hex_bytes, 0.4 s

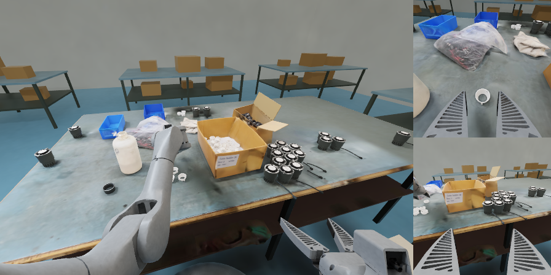R 273 426 273, -2 38 92, 100 3 1, 119. L -205 512 735, -32 64 69, 90 -1 43, 68. Base. Camera 570, 0 50 86, 100 -1 0

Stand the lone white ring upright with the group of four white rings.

8008008008008008000288598528428318057EB6D4800800800
